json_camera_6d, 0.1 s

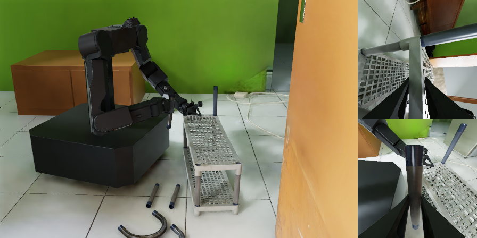R -44 -50 1955, 32 17 93, 94 7 -33, 23. L 121 -11 2158, 66 48 -58, 0 -77 -64, 32. Camera 972, 0 -94 -34
{"right": {"position": [-0.044, -0.050, 1.955], "rotation": [0.125, -0.983, 0.133, 0.940, 0.074, -0.334], "gripper": 0.023}, "left": {"position": [0.121, -0.011, 2.158], "rotation": [0.751, -0.421, 0.508, -0.003, -0.772, -0.635], "gripper": 0.032}}

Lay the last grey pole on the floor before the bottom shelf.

{"right": {"position": [-0.052, -0.036, 1.941], "rotation": [0.137, -0.977, 0.161, 0.940, 0.077, -0.332], "gripper": 0.000}, "left": {"position": [0.118, -0.007, 2.163], "rotation": [0.751, -0.423, 0.508, 0.012, -0.760, -0.650], "gripper": 0.027}}
